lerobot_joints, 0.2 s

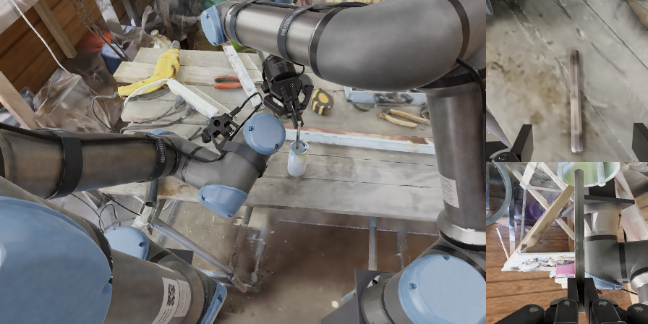R joints -49 -127 -71 -140 107 9, 361 -41 211, -86 -36 -35, 37 -93 5, 7. L joints -113 -82 -147 -33 119 -76, 299 148 86, 30 41 -86, 81 -59 0, 74. Camera -119 -1 754, 54 12 -83, 12 -99 -6
{"right_j1.pos": -48.8, "right_j2.pos": -127.1, "right_j3.pos": -71.3, "right_j4.pos": -139.7, "right_j5.pos": 107.1, "right_j6.pos": 8.9, "right_grip.pos": 8, "left_j1.pos": -113.1, "left_j2.pos": -82.3, "left_j3.pos": -147.3, "left_j4.pos": -33.0, "left_j5.pos": 119.4, "left_j6.pos": -75.9, "left_grip.pos": 85}

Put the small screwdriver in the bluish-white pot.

{"right_j1.pos": -48.8, "right_j2.pos": -129.1, "right_j3.pos": -73.8, "right_j4.pos": -135.4, "right_j5.pos": 107.1, "right_j6.pos": 9.0, "right_grip.pos": 0, "left_j1.pos": -113.1, "left_j2.pos": -82.3, "left_j3.pos": -147.3, "left_j4.pos": -33.0, "left_j5.pos": 119.4, "left_j6.pos": -75.9, "left_grip.pos": 85}
